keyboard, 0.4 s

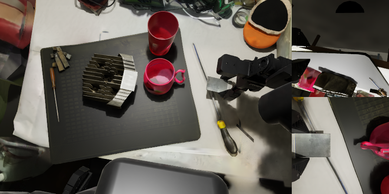R 269 800 200, -21 98 4, 19 0 98, 50. L -190 825 -86, 44 43 79, -10 -85 52, 26. Camera 856, 1 98 20, 100 -1 0

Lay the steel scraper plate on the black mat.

R> a72 r1 s60 q10 l2 x7 L> x1
